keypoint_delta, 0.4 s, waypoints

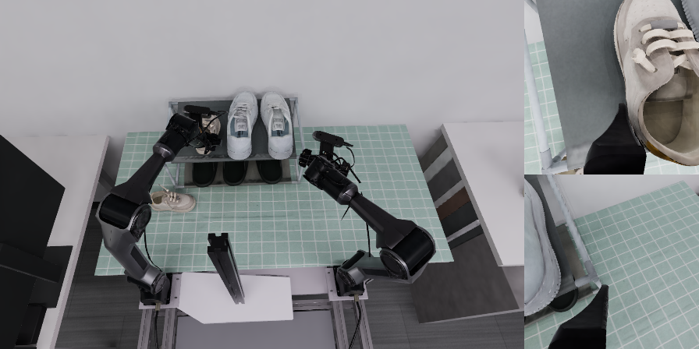R 203 795 501, 26 77 59, 92 -1 -39, 95. L -186 812 587, 5 90 43, 98 3 -18, 60. Camera 1040, 1 87 50, 100 -1 0

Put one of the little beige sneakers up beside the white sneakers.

R500500500496500502504500498 L503512506461498508540500494
